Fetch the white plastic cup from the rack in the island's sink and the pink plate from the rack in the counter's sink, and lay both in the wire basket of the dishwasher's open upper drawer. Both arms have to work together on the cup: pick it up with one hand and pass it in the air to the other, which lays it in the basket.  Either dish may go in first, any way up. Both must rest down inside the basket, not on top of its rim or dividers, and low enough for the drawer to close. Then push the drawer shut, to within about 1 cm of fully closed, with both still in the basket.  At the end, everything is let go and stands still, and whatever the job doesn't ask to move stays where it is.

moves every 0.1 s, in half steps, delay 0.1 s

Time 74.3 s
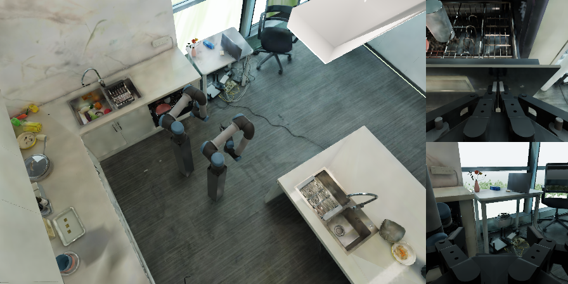C563 R538999630486512598599500514085 L436999743462570560585501553001

L411496639512498507499
L411496637512500507499
L420496623512500507499
L429498610510500505499
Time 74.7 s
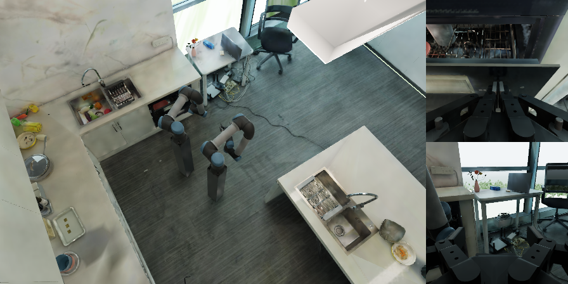C563 R538999630486512598599500514085 L426999760459566563584501554001

L442498589508500504499
L453498573506500502499
L467500550
L480500531
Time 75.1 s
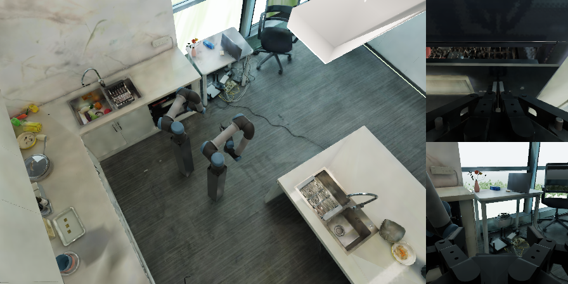C563 R538999630486512598599500514085 L418999771458563565584500554001

L489500517
L493500510
L496500504
hold
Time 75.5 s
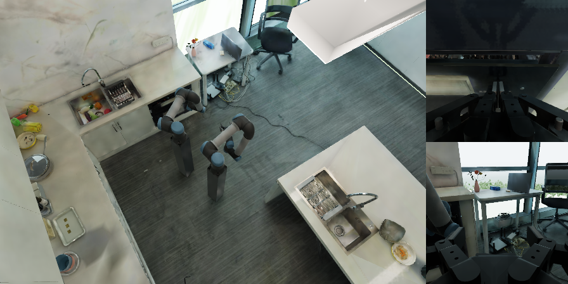C563 R538999630486512598599500514085 L416999774458563566584500554001

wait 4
L498500506
L495500510
L491500515
L491500517
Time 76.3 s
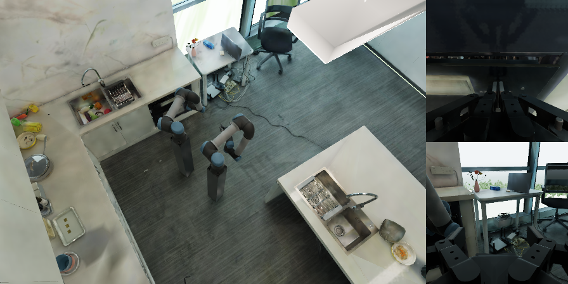C563 R538999630486512598599500514085 L416999775458563566584500554001

L491500517
L491500517
L493500512
L496500508
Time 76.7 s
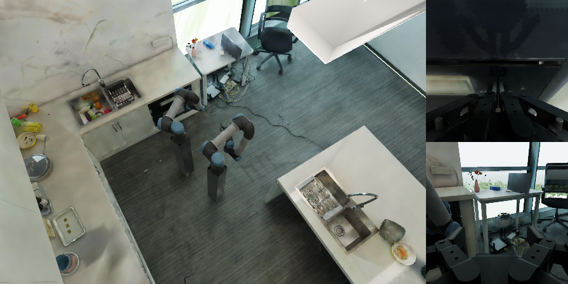C563 R538999630486512598599500514085 L414999777458563566584500554001

L498500504
hold
L515490477500500500540
L531482452500500500540
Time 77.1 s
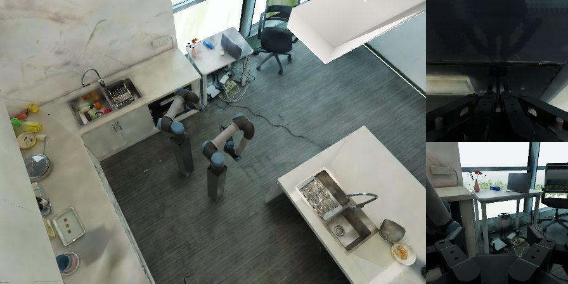C563 R538999630486512598599500514085 L414999777458563566584500554001

L555462417500500500540
L575442388502500500540
L579436385502500500540
L579434387502500500540
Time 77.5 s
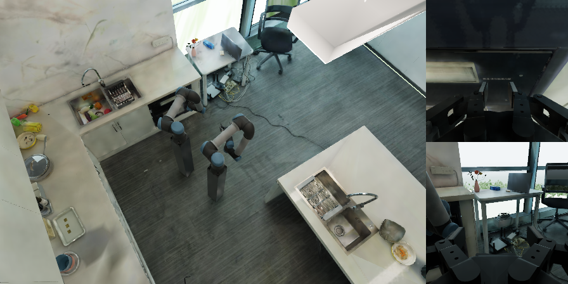C563 R538999630486512598599500514085 L420999767458563565584501554041

L559448418502500500540
L539462446502500500540
L524474471502500500529
L515482489502500500515
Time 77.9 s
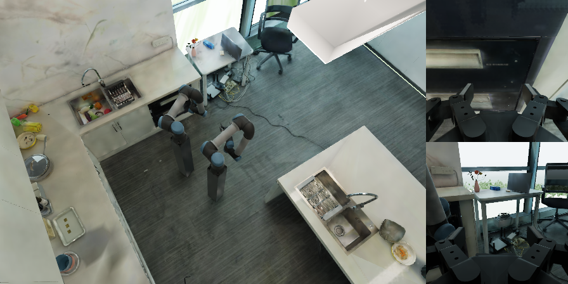C563 R538999630486512598599500514085 L426999757458563565584501554081

L510488497
L508490500
L506492502
L504494502
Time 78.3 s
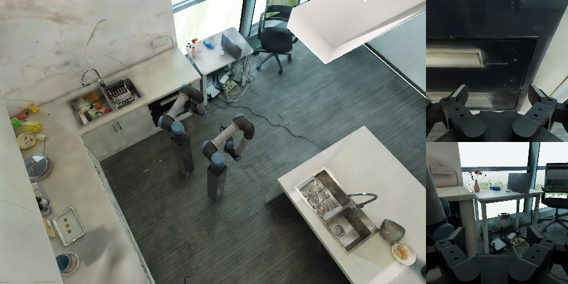C563 R538999630486512598599500514085 L427999756457562565584501554085

L502496502
hold
hold
hold
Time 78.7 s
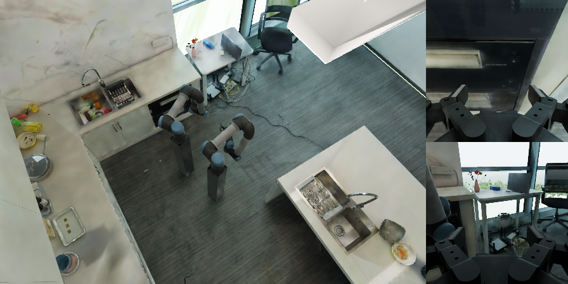C563 R538999630486512598599500514085 L428999757458562566584500554085

hold
hold
hold
hold
